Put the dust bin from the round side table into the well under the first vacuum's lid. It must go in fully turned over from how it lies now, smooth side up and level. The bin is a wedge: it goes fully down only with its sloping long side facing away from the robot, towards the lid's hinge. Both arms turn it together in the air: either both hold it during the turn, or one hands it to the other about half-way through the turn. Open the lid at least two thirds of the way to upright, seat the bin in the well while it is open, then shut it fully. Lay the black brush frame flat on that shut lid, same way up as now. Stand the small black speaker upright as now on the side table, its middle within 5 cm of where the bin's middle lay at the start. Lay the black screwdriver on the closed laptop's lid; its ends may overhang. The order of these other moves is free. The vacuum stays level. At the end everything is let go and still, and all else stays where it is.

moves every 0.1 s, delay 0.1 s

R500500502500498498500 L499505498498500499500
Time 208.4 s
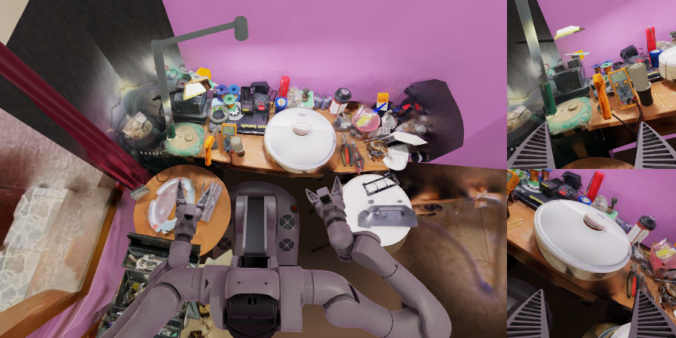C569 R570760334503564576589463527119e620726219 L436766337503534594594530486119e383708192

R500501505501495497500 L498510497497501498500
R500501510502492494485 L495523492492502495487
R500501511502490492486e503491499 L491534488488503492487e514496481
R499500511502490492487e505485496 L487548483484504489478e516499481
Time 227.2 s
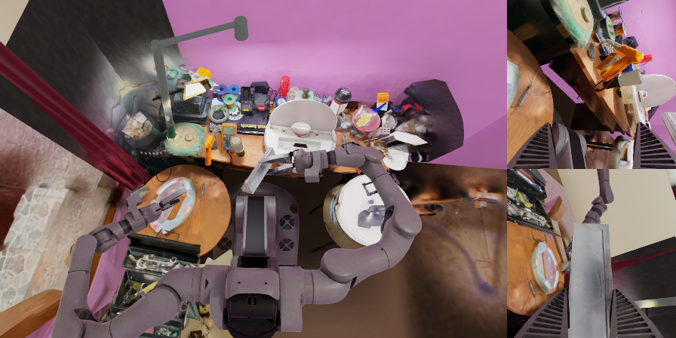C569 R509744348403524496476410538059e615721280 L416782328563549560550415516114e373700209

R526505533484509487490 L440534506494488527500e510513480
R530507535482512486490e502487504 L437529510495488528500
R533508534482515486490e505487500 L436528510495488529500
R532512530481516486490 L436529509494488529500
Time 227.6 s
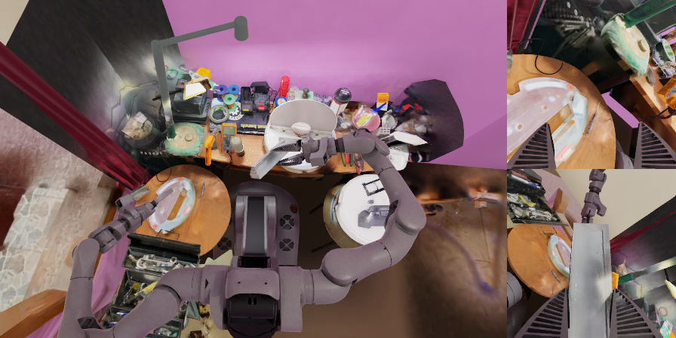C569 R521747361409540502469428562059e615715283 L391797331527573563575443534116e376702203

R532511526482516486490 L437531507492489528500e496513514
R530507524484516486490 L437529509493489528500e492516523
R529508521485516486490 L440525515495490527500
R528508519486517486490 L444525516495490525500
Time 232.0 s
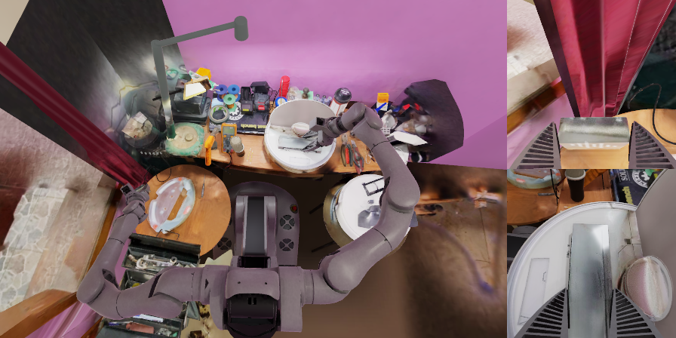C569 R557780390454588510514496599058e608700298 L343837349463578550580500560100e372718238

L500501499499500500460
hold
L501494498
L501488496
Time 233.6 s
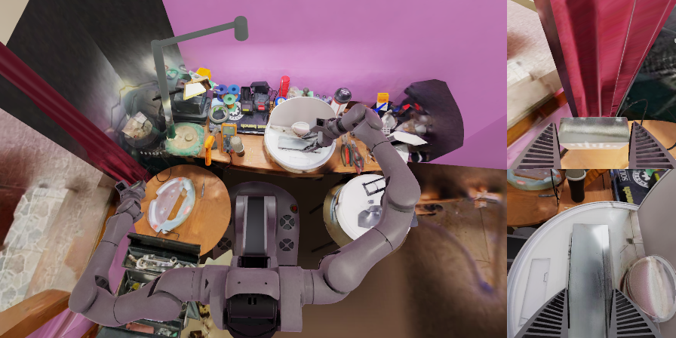C569 R557781390453588510515497599058e608699298 L344823349462577551580499560100e371712232

R500502498499500500510 L525500493499505500490
R500502498 L537500489499507500490
R500502498 L552499484499510500490
R500502497 L561499481498512500490
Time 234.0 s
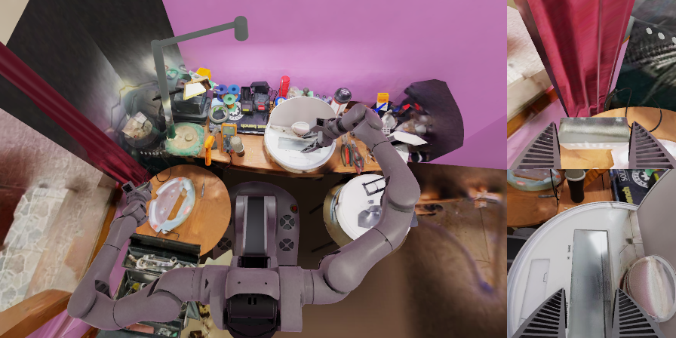C569 R557781390453588510515497599067e608699298 L355821347467577554585500553100e371711228

R502497497e502491499 L568502478497513500490
R503491497e502488499 L569501479498514500490
R508475501501500500500 L569502481498514500490
R511464503502501501500 L569505481498513500490
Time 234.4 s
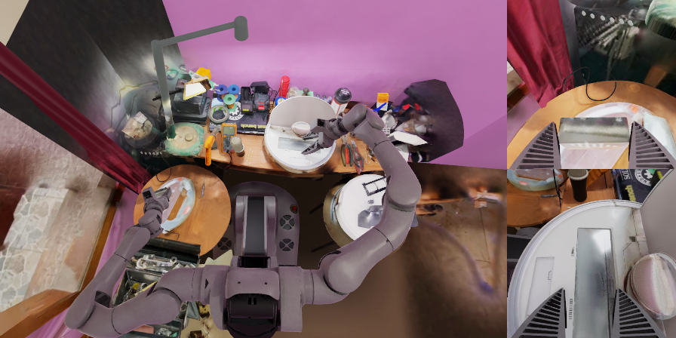C569 R558779388453588508515498599067e609696297 L382820340477578558593501536100e371710223

R524463503505508507493 L567506485499512500490
R534463505508513513493 L566505489499512500490
R546466512512519517489 L565505493500513500490
R550468519515522518493 L565504497501513500490
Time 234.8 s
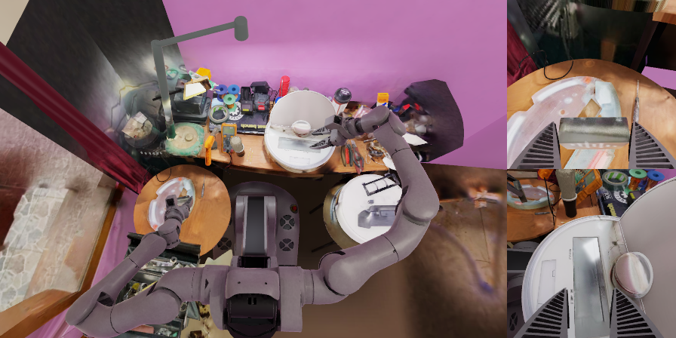C569 R567766390444580522527493596058e616695286 L409824332488579559598501518100e371712226

R550475524517522516500 L559505498500511500490
R546480528518522514500 L553503502501510501490e505527517
R536484526515518511500 L536507507502508501490e508531505
R530488522513515508500 L523512508502504500490
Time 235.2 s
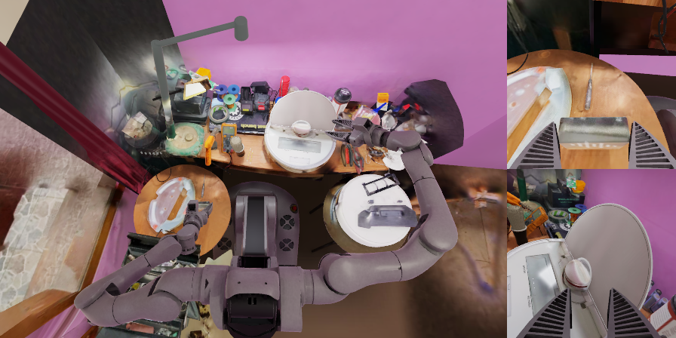C569 R585755400441556558558480579052e624701268 L433829328497580560600502502100e372719234

R519493515509510505500 L509518505
R512499507504506503500 L502520505
R505500503502502502500 L500515503
L500509503e506511492
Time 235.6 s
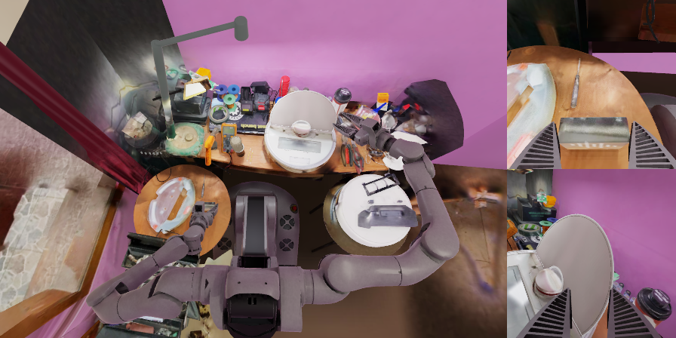C569 R592751406446545571569476568052e625703262 L437836329499580561600502500100e375728233

R501502499 L500504502e504507493
L500503499
L500502499
L499502499
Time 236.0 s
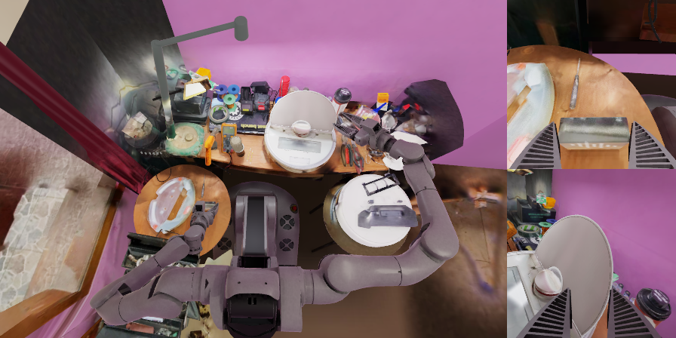C569 R593752406445544571569476568052e625703262 L437837330499579561600501500100e377730232

L499502498
L500502498
L500502498
L499502498
L499502498
L500502498
L500502498
L499502498
L499502498
R500502505497500500500 L500502498499501500520
R499503509493500500500 L500502498499501500520
R497502518488500501500 L499502498499500500519
R495499527486500502500 L500502497499500500505e503505493
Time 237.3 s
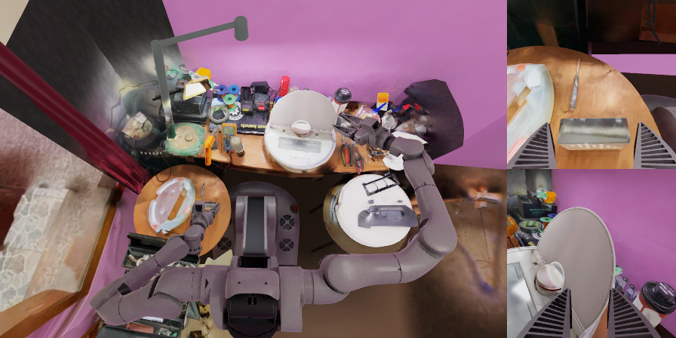C569 R593755407445550567569482570052e624702268 L437837330499579561600501500116e376730232

R493500529486500502500 L500497496e502502491
R492501527487500501500 L501492494
R486507526492500501500 L501479491
R480514524496500501500 L501469487
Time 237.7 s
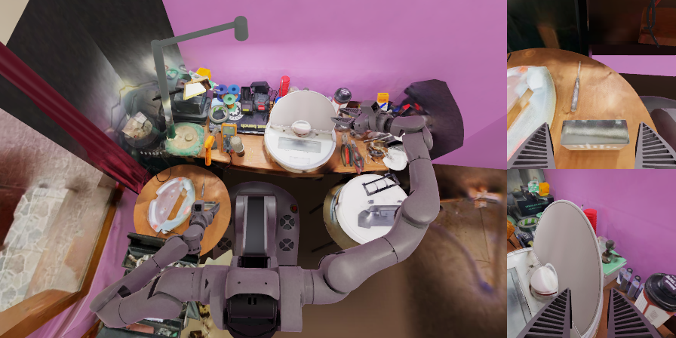C569 R592757417444560557570497572052e616700287 L437833330499579562600501500118e376729229

R481513509500498499500 L499472491498501501479e495485490
R484505498503496497500 L496478497497502501479e497489493
R492498486507493495500 L488494516495503500460
R496494479510491494500 L483508531494504500460
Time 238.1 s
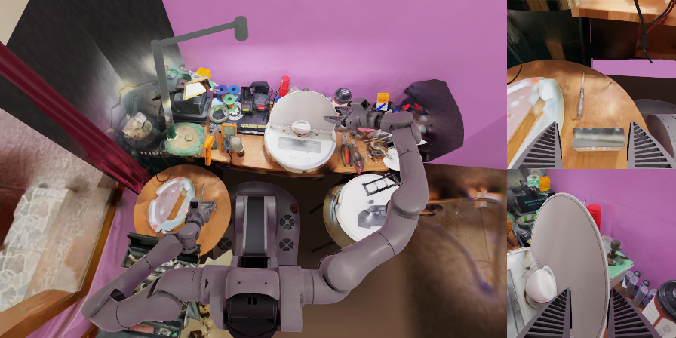C569 R586761420444562555567495574052e613702291 L435823330500580560600501499087e374723229

R496495470513487492500 L477523542496504501460
R498496467517484490500 L479537540497504501479
R500496465520482488492 L484536535499502501492
R500497463522481487492 L490528533
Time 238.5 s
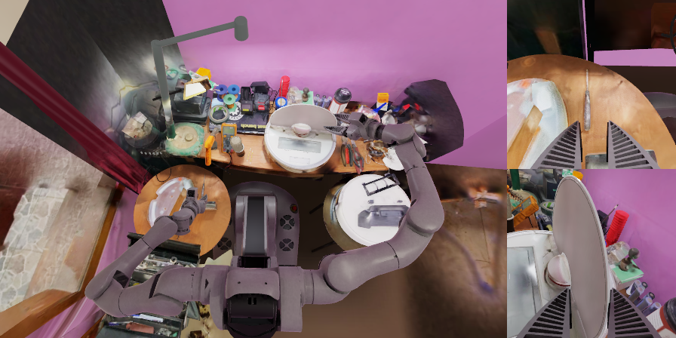C569 R584761408441559555548471583050e620702278 L429836342503584553600501493035e374725241

R498495472522481487500 L497518523
R496495480521481487500 L499510516
R496500481520480487500 L500505507
R497505479520481487500 L500502502
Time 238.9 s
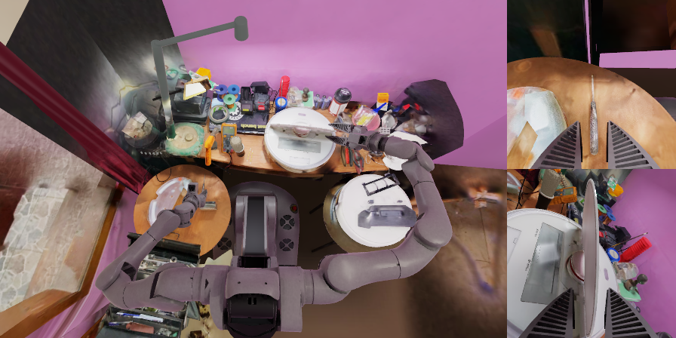C569 R583761397437555555515440578044e623704269 L427843350502584555600501493035e377731246

R498511479519483489500e500511496
R499513478516485491500e500511497 L500502499
R500523477512487491500 L501502499
R500519482511488492500
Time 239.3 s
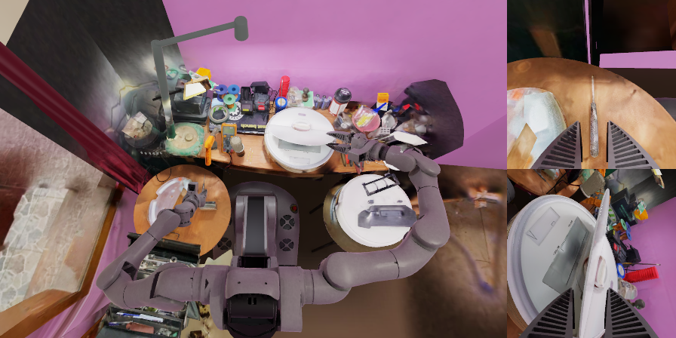C569 R582766389434553553486422560044e623707268 L427843351502584554600501493035e377731246

R499514487511490494500
R499514488510491495500
R501512490508492495500
R501511492506493496500
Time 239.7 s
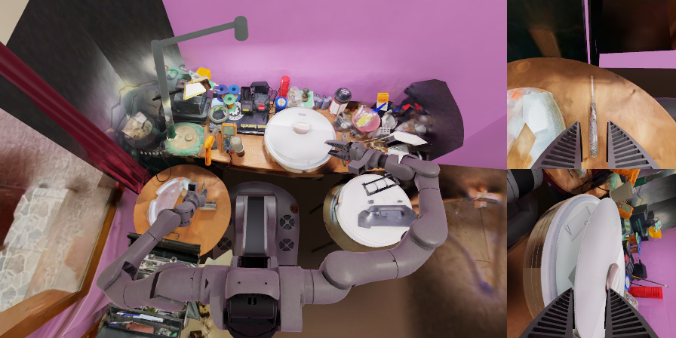C569 R583773383432553551469416545044e623709269 L427843351503584554600501493035e377731246

R503506493505495498500
R505504493504497498500
R508499493
R510496494
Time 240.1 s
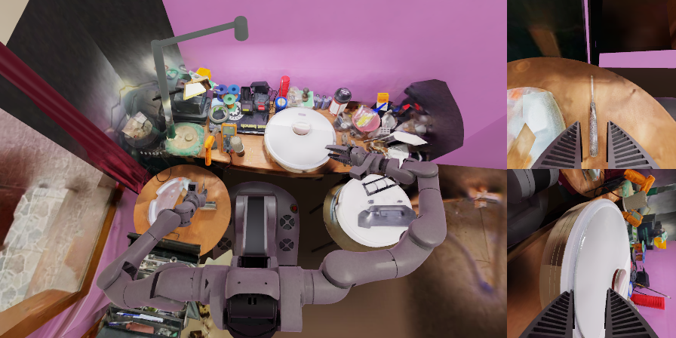C569 R585776379431552550463415538044e623710269 L427843350503584554600501493035e377732246

R506496496
R502496500
R500496501
R499496501
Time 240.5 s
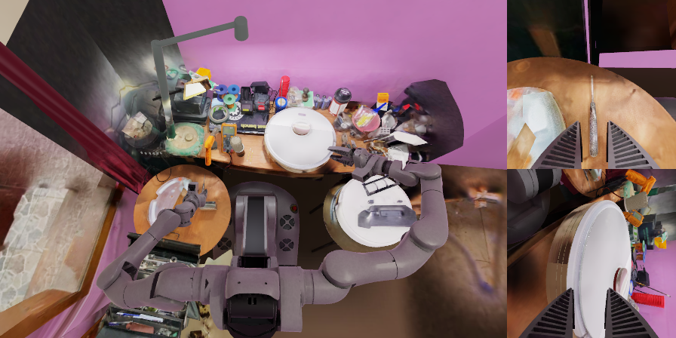C569 R587776378431553550463415538044e623710268 L427843350503584554600501493035e377732246

R500496501
R500497502
R499497502
R499497501
R499497501
R499497501
R499497501
R499497501
R499497501
R502492499 L500502502
R506488497 L500505505
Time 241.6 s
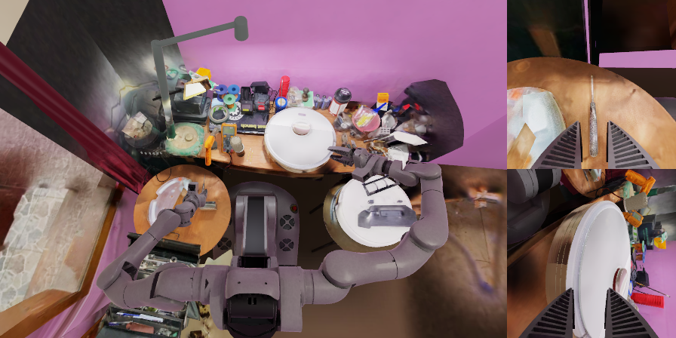C569 R587776378431553550463415538044e623710268 L427843350502584554600501493035e377732247

R512482495500498499500 L501508509
R518478494500498497500 L502509511
R517485496500496494500 L501506509
R517494497500494492500 L501504505
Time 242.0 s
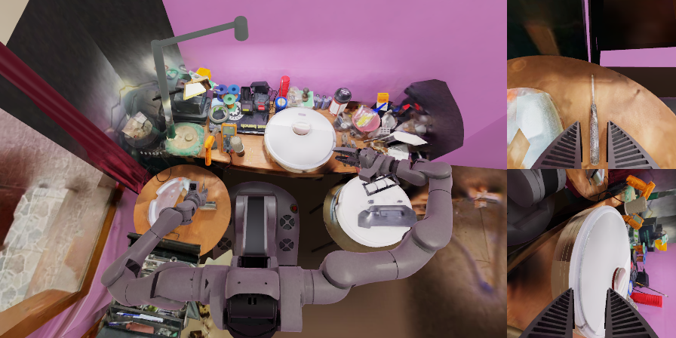C569 R592772374432556547458417538044e623708270 L427847353502584554600502493035e378734248

R515498499499493491500 L501503502
R514498500499493491500 L501502501
R500500500500500500500 L500500500
R500500500500500500500 L500500500
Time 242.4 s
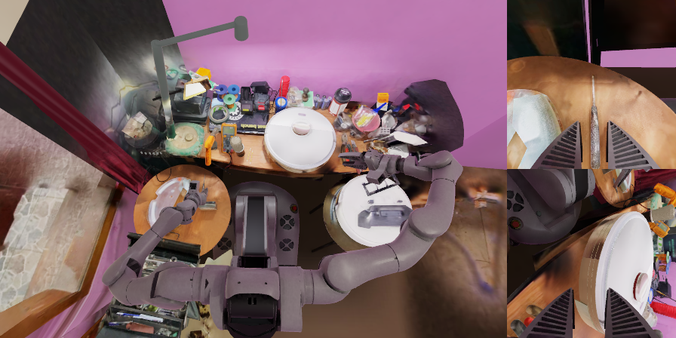C569 R598776370435565540447424538044e621703276 L427848354502584554600502493035e379735249

R508508494498499497500
R501498501
R499497501
R499497501
